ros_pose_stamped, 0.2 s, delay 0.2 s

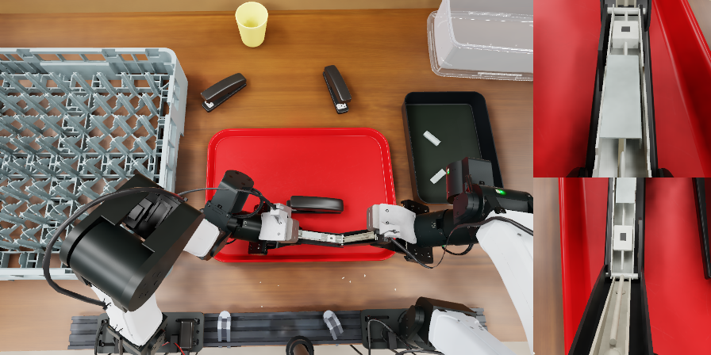R 164 -180 96, 2 59 -81, 99 -10 -5, 27. L 182 -31 16, -11 -88 -46, -99 12 1, 29. Camera 64 30 785, 31 0 -95, -2 -100 0
right_pose: {position: {x: 0.1640, y: -0.1804, z: 0.0960}, orientation: {x: -0.710, y: -0.632, z: -0.212, w: 0.225}}
right_gripper: {position: 0.0267}
left_pose: {position: {x: 0.1819, y: -0.0311, z: 0.0165}, orientation: {x: 0.568, y: -0.638, z: 0.341, w: 0.393}}
left_gripper: {position: 0.0289}

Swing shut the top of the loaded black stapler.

right_pose: {position: {x: 0.1793, y: -0.1306, z: 0.1193}, orientation: {x: -0.695, y: -0.614, z: -0.272, w: 0.257}}
right_gripper: {position: 0.0247}
left_pose: {position: {x: 0.1868, y: -0.0304, z: 0.0156}, orientation: {x: 0.575, y: -0.636, z: 0.343, w: 0.383}}
left_gripper: {position: 0.0000}
